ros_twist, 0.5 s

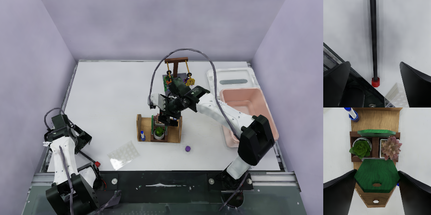R 260 -19 147, 8 58 -81, 100 -4 8, 72. L 131 387 60, 19 28 -94, 83 -55 0, 91. Camera -174 6 948, 52 0 -86, 0 -100 0

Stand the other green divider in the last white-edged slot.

right_twist: {linear: {x: -0.002, y: 0.001, z: -0.023}, angular: {x: -0.05, y: 0.05, z: 0.00}}
right_gripper: {position: 0.031}
left_twist: {linear: {x: 0.000, y: -0.003, z: 0.001}, angular: {x: -0.01, y: 0.00, z: 0.00}}
left_gripper: {position: 0.092}
